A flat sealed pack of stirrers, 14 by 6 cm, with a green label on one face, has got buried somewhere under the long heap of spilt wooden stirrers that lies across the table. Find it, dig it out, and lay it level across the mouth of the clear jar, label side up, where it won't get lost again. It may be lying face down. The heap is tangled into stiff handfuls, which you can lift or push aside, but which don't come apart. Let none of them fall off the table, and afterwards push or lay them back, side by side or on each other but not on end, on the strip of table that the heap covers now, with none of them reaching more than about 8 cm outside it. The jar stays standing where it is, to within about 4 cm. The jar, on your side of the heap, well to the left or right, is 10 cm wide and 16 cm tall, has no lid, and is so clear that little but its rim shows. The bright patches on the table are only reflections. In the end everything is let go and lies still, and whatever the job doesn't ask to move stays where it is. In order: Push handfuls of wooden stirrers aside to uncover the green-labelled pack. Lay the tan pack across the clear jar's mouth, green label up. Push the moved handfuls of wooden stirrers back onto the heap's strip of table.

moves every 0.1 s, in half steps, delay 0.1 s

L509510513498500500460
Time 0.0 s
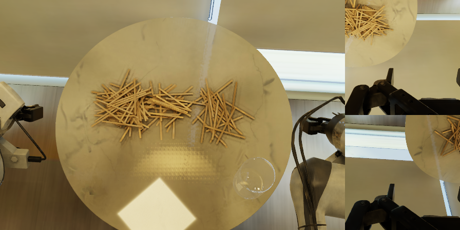C570 R592744335503587549400502503088e569703186 L408747344503587548400500506087e414704194

L518520525496500500460
L537542552492502501460
L557558577488502501460
L581578603482502499464
L594592620478502499473
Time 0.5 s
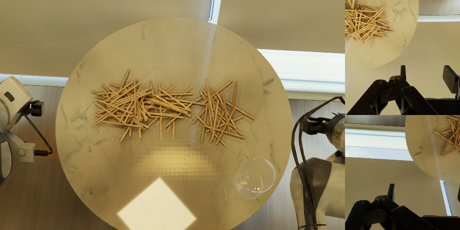C570 R592744335503587549400502503088e569703186 L412753349502589546400499507051e414697201

L601596636476500500483
L601598646474500500493
L602598650474500500500
L602600654474500500500
L602600654476500500500
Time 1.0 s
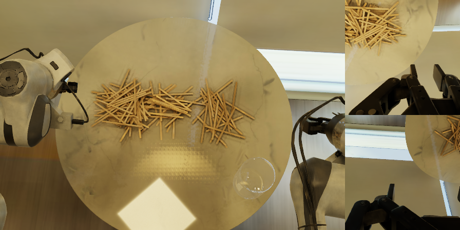C570 R592744335503587549400502503088e569703186 L427771369501594533400498509029e416680233

L604600654476500500500
L604600654478500499500
L604600654478500499500
L604602652478500499500
L602604650476500500500
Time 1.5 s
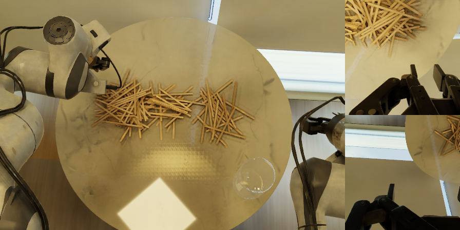C570 R592744335503587549400502503088e569703186 L444790392501598520401499511029e422678272

L595610642474500502500
L591614637474500502500
L578612621476500504500
L569608606480500503500
L551584583484498503500
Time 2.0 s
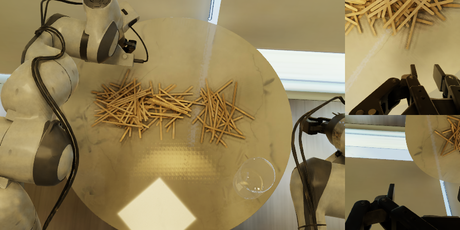C570 R592744335503587549400502503088e569703186 L459811413501600506401501513029e429692304

L538562564488498503500
L525530543492498503500
L516506529
L509490517
L509486509
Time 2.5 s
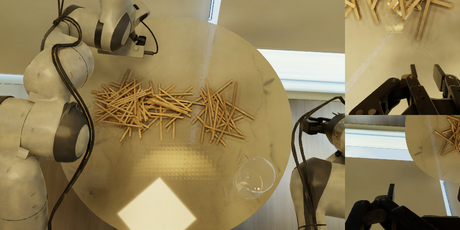C570 R592744335503587549400502503088e569703186 L464822421501600501401501513029e433705317

L506486506
L506490502
L506494502
L504498502
hold
